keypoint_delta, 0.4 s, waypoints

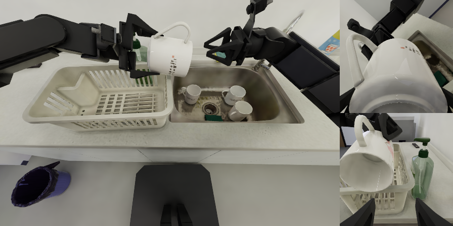R 120 186 337, -100 10 0, 0 0 100, 46. L -35 175 286, 98 18 -1, -14 71 -69, 91. Base. Camera 413, 0 86 51, 100 0 0

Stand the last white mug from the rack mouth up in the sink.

R496494494500488496500488505 L513508498512452534491510478
